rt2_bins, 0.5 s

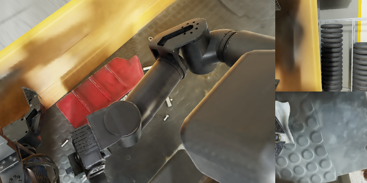R 272 211 30, 8 26 -96, 25 93 27, 12. L 485 225 270, 95 -16 -28, -16 -99 2, 103. Camera 117 129 789, 29 -27 -92, -67 -74 0

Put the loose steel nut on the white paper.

0 127 128 122 128 129 128 188 128 128 128 128 128 128 0
